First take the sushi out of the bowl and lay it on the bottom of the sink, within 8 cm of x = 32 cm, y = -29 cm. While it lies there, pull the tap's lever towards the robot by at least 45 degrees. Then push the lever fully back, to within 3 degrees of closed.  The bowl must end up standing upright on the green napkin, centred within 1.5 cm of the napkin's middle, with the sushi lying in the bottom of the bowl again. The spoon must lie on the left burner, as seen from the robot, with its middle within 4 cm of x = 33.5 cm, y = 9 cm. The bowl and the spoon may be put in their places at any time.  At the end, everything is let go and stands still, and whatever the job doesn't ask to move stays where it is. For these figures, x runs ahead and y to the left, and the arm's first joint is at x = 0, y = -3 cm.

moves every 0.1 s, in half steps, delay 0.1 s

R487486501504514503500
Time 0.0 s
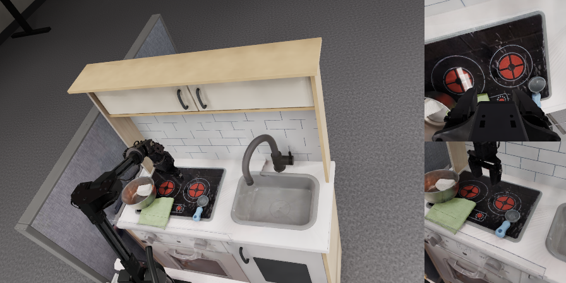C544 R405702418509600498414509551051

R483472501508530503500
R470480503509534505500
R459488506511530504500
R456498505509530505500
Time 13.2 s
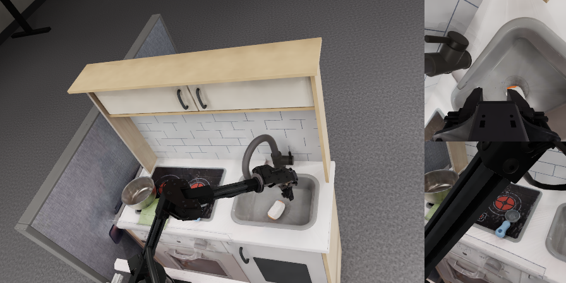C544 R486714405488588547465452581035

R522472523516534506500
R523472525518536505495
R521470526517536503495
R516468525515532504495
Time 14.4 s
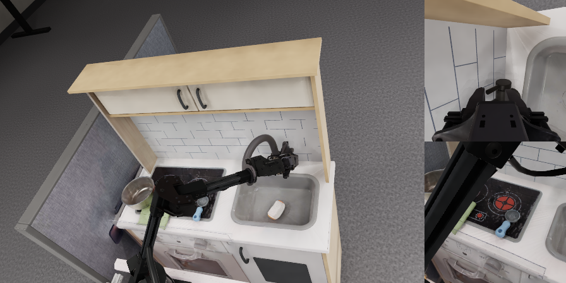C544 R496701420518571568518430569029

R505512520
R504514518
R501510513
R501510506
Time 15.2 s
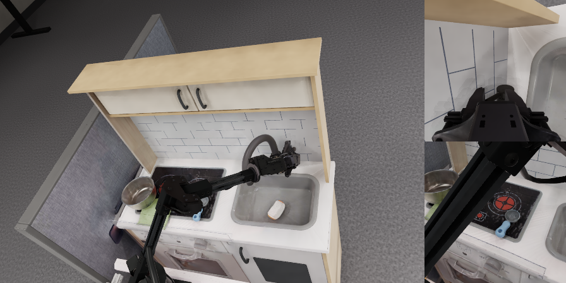C544 R497705423518571568520429568029

R499508503
R499506503
R501506502
R499506503
R499506503
R498504501
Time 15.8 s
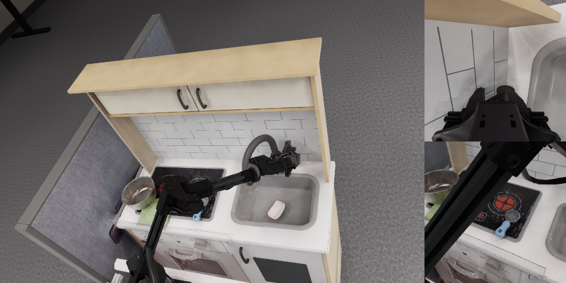C544 R497705423518571568520429568029

R498506501
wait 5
R497502488
R493506477
R496500473
R494502468
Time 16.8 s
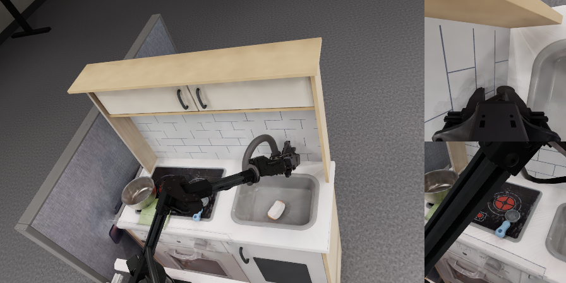C544 R496705423519570569516428568029

R493508470
R495516469
R498512477
R500512480
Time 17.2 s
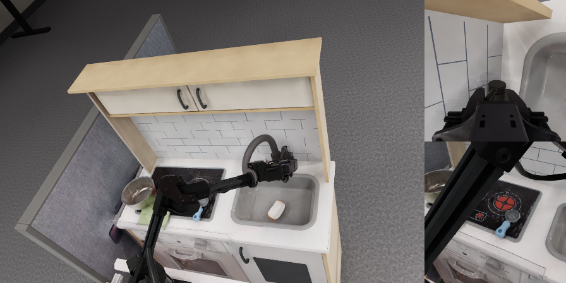C544 R494708420517570569516428568029

R501508479
R500510480
R503508483
R504512485
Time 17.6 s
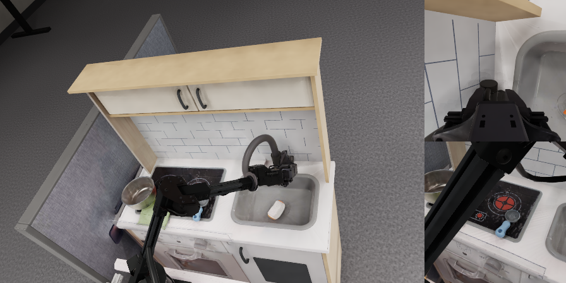C544 R493710418517569570515428568029

R503516483
R502516481
R503512483
R503510483
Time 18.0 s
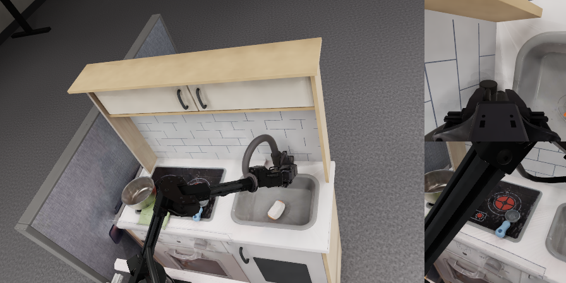C544 R494710418518569571514427567029

R501512484
R504510485
R501510484
R503508488
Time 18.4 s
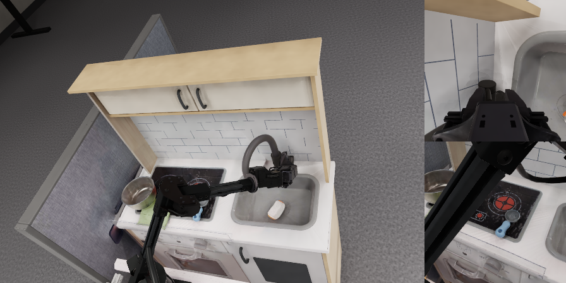C544 R493711418518569570515428567029

R504504489
R504502494
R503500496
hold
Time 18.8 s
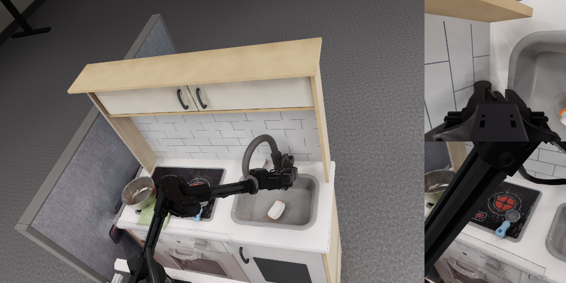C544 R494712417518569570517428567029

hold
hold
hold
hold
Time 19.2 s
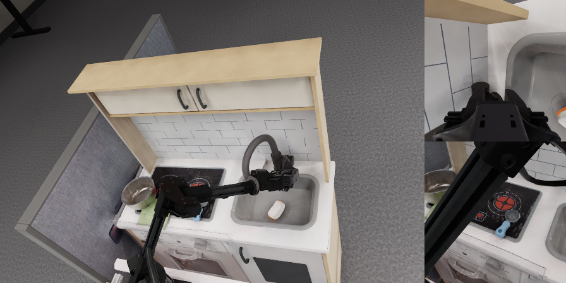C544 R494712416518570570517428567029

R499496503
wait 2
R490488516500500500492
R479480530500500500492
R485470534502498499495
R494464529
R497464532500494496500
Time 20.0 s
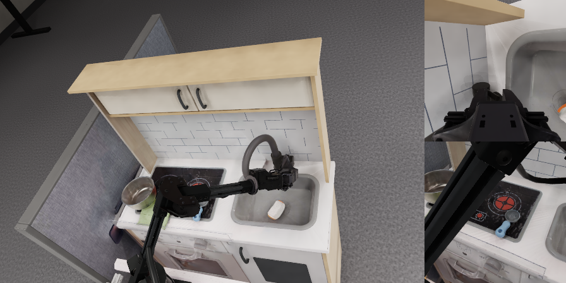C544 R494712416519571568523430567022

R497460537500494496500
R498462543501494497500
R500466547502494495500
R496464548506492493500
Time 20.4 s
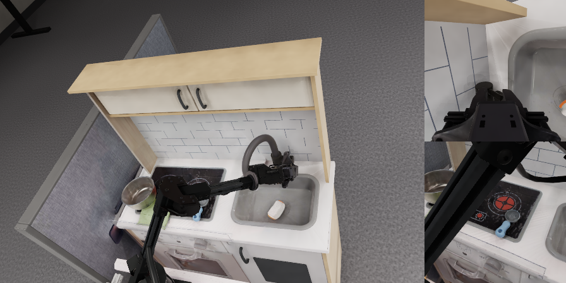C544 R495710418517574565524433570021

R492472545504492494500
R490478544502492495500
R493478541503494496500
R492480539503494496500
